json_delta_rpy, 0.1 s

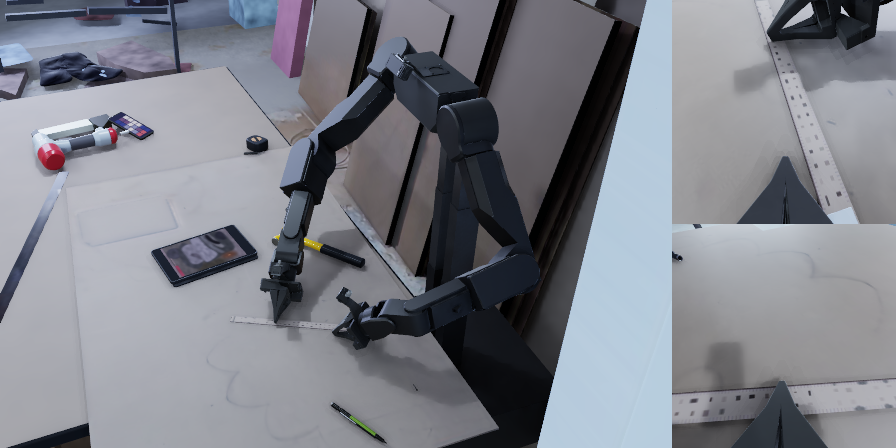R 511 233 20, 44 77 -46, 86 -50 0, 0. L 385 332 18, 59 -55 -59, -67 -74 2, 0. Camera 832 1541 1220, -28 -77 -56, -94 34 0

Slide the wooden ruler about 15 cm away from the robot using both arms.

{"left": {"position": {"x": 0.0, "y": -0.3, "z": 2.6}}}
